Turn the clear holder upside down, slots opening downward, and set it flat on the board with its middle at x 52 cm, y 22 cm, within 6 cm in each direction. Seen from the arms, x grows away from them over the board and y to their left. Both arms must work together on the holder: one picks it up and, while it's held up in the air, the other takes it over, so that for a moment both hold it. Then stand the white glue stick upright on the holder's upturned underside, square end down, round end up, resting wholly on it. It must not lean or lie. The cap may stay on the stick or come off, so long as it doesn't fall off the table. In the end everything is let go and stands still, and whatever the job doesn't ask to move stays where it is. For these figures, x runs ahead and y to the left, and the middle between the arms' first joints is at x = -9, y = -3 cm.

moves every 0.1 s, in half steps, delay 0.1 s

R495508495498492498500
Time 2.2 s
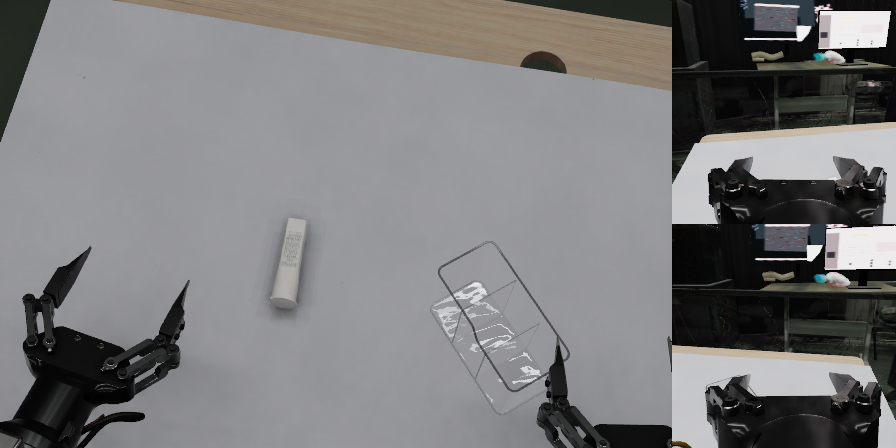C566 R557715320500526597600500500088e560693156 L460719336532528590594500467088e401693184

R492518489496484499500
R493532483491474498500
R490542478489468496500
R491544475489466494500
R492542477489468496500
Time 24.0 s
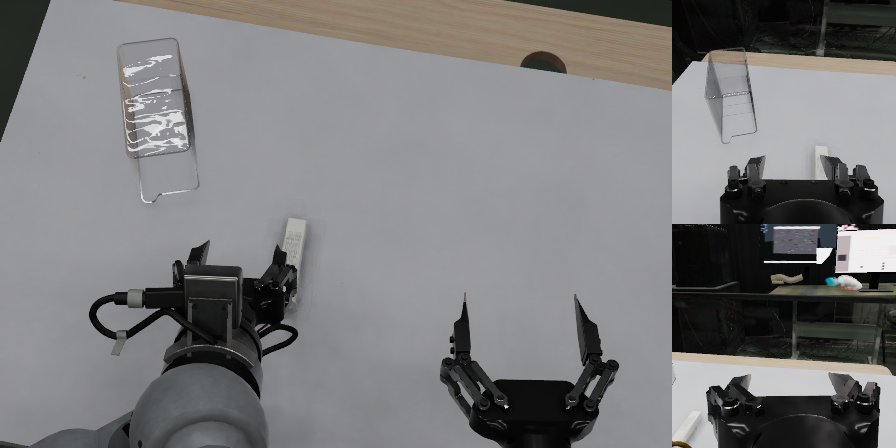C566 R539711327501526597600500499086e595691184 L481741348504568573600501494060e399706252

L528510478496506499500e499496516
L523506483496506499500e496492519
L516502489
L513500491500504500500
L513502491
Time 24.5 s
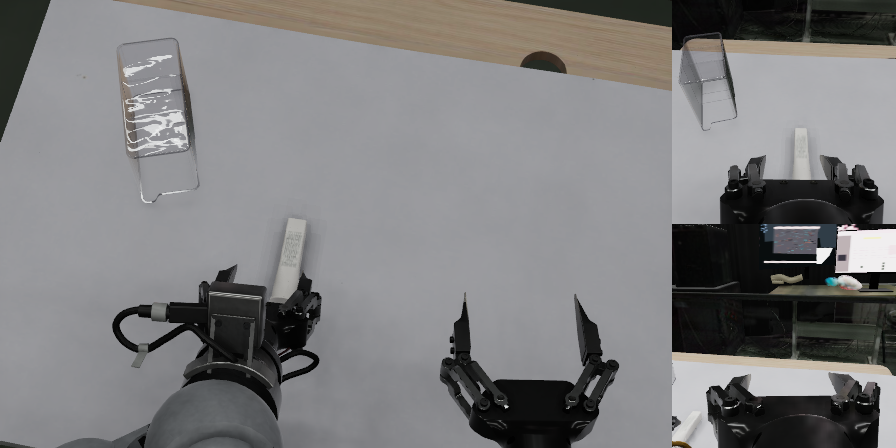C566 R539711327501526597600500499086e595691184 L486743343507570571599501489060e399705254

L515502491498504500500e497492519
L515504491e496490521
L509500496500504500500
L506500497
hold
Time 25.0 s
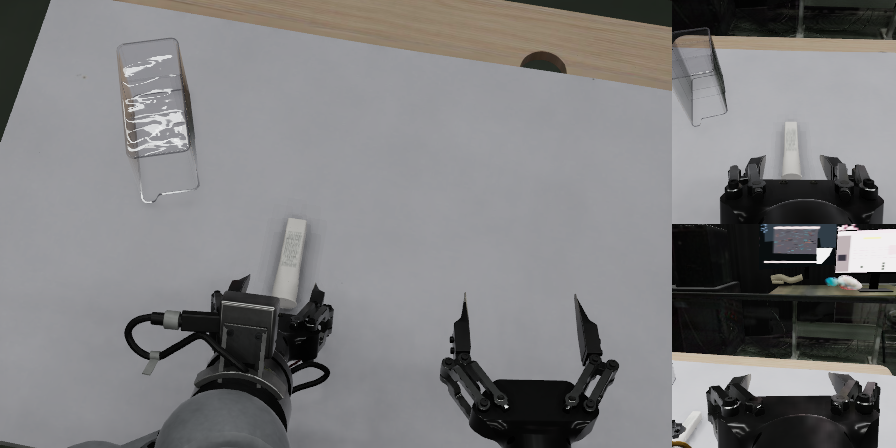C566 R539711327501526597600500499086e595691184 L489744341509571569599500487060e399704256

hold
hold
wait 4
L501508508
L501516518
L500530533
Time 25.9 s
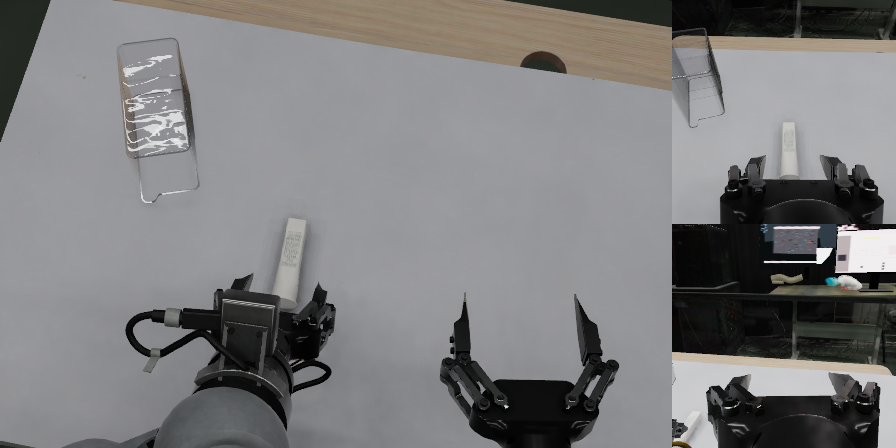C566 R539711327501526597600500499086e595691184 L489746344510571569599500486060e399704258

L501534538
L499526529e501490526
L500522522e499488527
L499520525
L498522521
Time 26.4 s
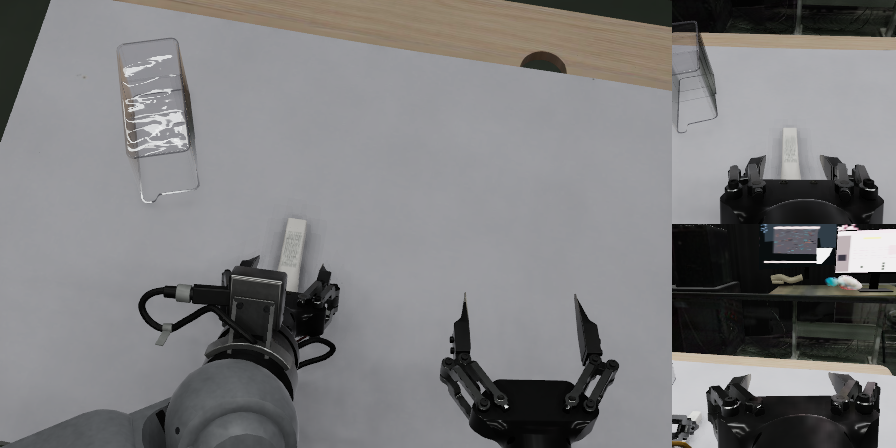C566 R539711327501526597600500499086e595691184 L490751350510571569599500486060e400703262

L499518518
L501514514500502500500
L500510512e497492515
L496510513
L498510513
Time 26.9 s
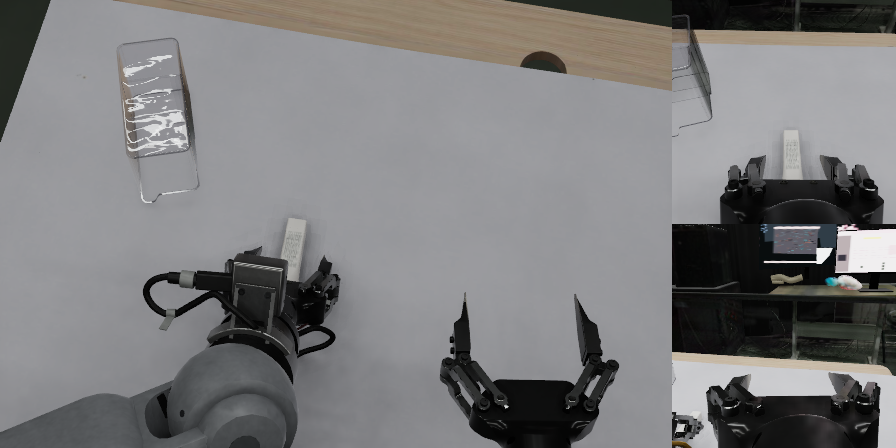C566 R539711327501526597600500499086e595691184 L490755353511571569599500485060e400702264

L498512513
L500508508
L501504504500500500460
L502500502500500500460e500496508
L500500500500498500460
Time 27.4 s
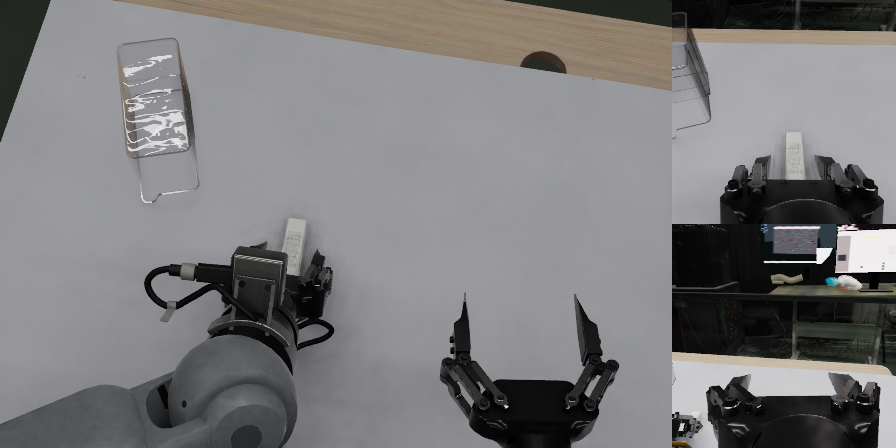C566 R539711327501526597600500499086e595691184 L491756355511571569599500485026e400701265

L496500501500498502478
L498502500500500502488
L498502500500500500488
L500502500500500500488
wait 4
L500490500
L498480500
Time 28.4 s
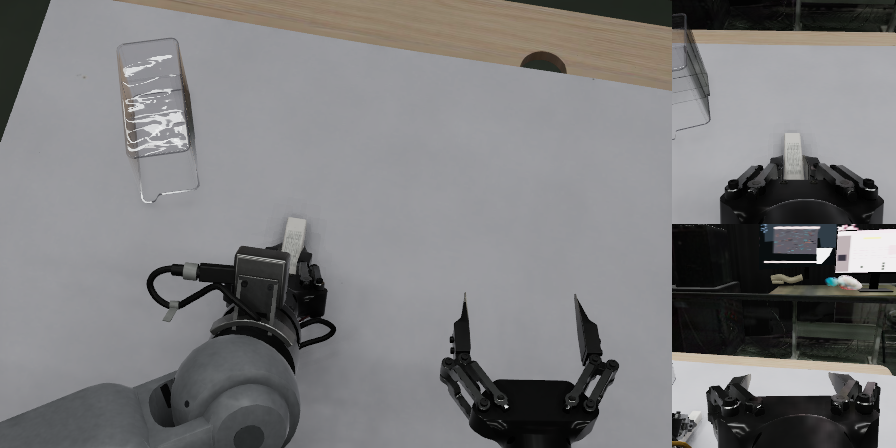C566 R539711327501526597600500499086e595691184 L490756355510571569599500485021e399700267

L498462502501506506490
L496446509504512509490
L494446513505522513490e469458542
L489454516506528519490e461442552
L487458519506530523490
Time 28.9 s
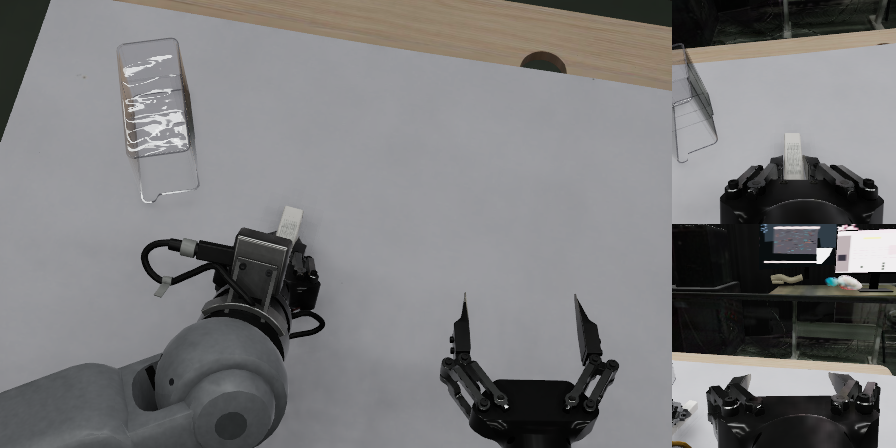C566 R539711327501526597600500499086e595691184 L488747356512572568595512471021e395694273

L490460514506532523490
L490460514506532523490e467432549
L489460516506530523490e467422553
L489458518506530523490
L488460514506532523490
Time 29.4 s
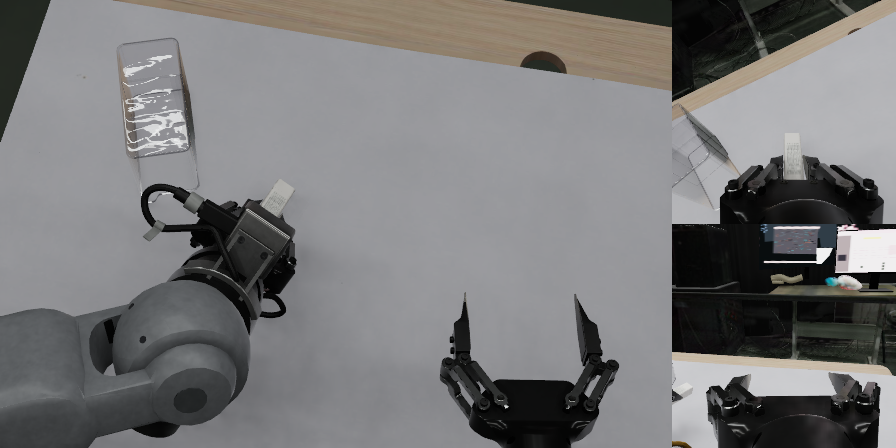C566 R539711327501526597600500499086e595691184 L485738359516572567576534445021e387673286

L488460514506532523490e479370569
L487460517507532525490e488362565
L487460517509532525490
L485464515509530525490
L485468515507530525490e506384531
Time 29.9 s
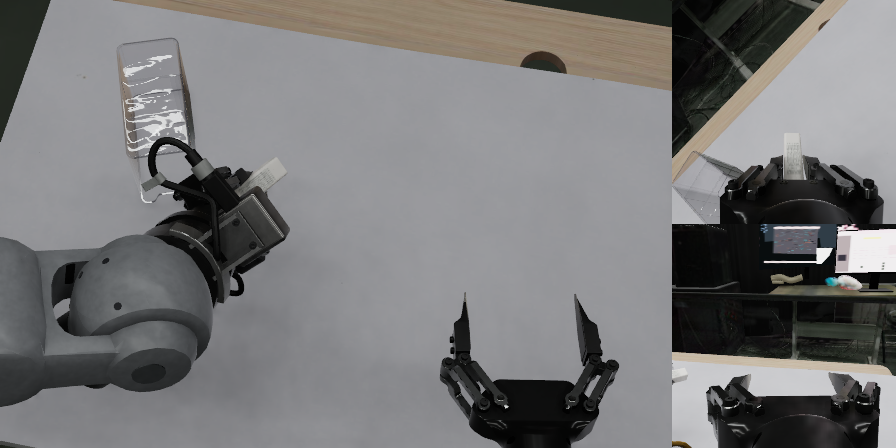C566 R539711327501526597600500499086e595691184 L482732362519573566552549430021e384648297

L487468517509532525490e508390523
L487470517510532522490
L488474510508532523490
L484474511508530523490e509420502
L487472515510532522490
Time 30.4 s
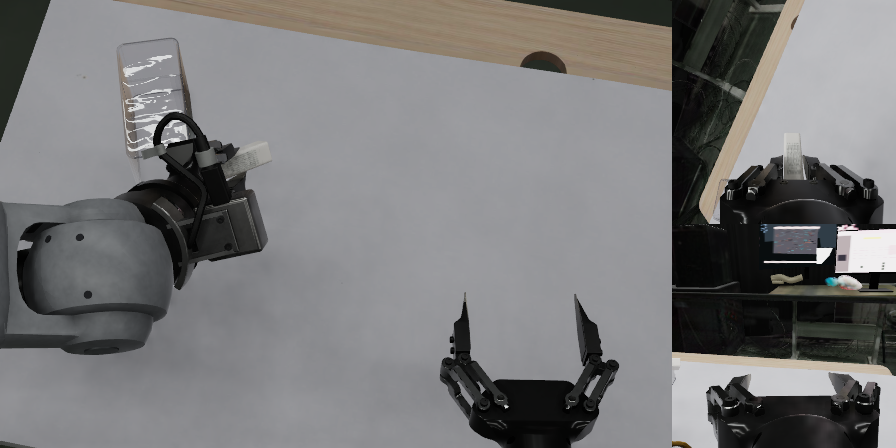C566 R539711327501526597600500499086e595691184 L478726365522573565519562424021e385626301

L488474512508532523490
L488476510508530523490
L488474512508530523490e529414501
L488476512508532523490e537408501
L483474517511532524490
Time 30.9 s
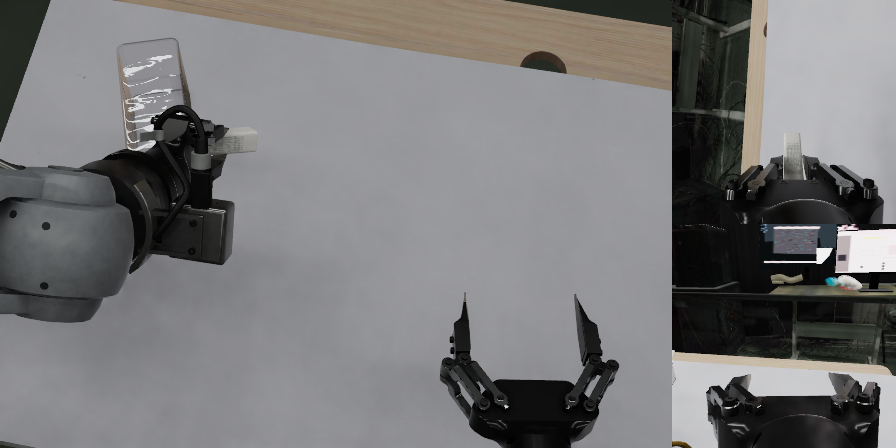C566 R539711327501526597600500499086e595691184 L475720368526573563480568429021e390607300

L483480516508530523490
L486486513510530520490
L485490515512530520490e534448498
L484498511510530522490e539450501
L483496516513532524490
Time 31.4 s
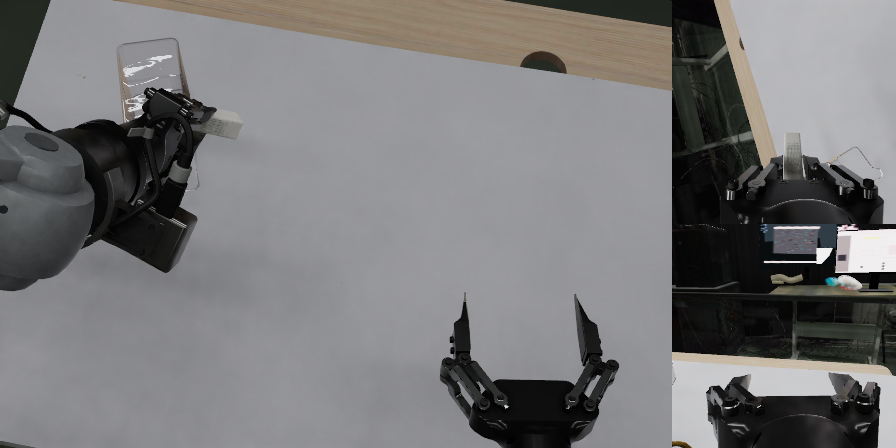C566 R539711327501526597600500499086e595691184 L472718371530573562452567444021e396595299

L484498513510530522490
L484500513510530520490
L486498513512532520490
L484498513512530520490
L486498513510530520490
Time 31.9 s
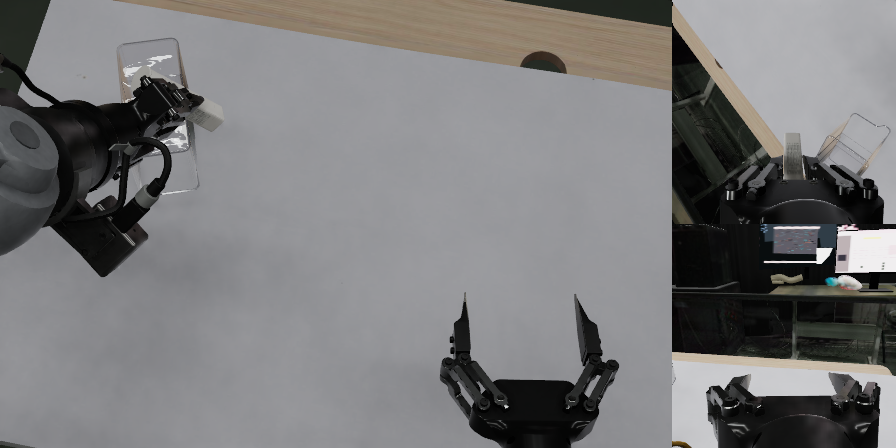C566 R539711327501526597600500499086e595691184 L468718374534573560425559471021e404587299

L486496513512530522490
L485496515512530522490
L488498512510532520490
L487498515512532520490e516490501
L485498515514530520490e515494501
